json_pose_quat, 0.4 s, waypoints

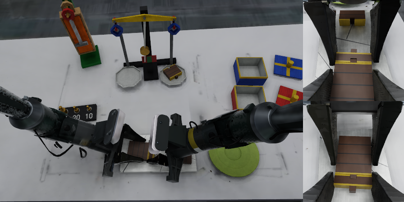R 197 22 31, 8 69 -72, 99 -13 -1, 45. L 203 63 29, -11 -81 -58, -99 13 0, 46. Camera 17 -2 569, 52 5 -85, -2 -100 -7
{"right": {"position": [0.197, 0.022, 0.031], "rotation": [0.254, -0.698, -0.609, -0.279], "gripper": 0.045}, "left": {"position": [0.203, 0.063, 0.029], "rotation": [0.345, 0.587, -0.667, 0.302], "gripper": 0.046}}

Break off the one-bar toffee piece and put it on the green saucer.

{"right": {"position": [0.196, 0.014, 0.035], "rotation": [0.241, -0.702, -0.611, -0.275], "gripper": 0.035}, "left": {"rotation": [0.345, 0.588, -0.666, 0.301], "gripper": 0.035}}
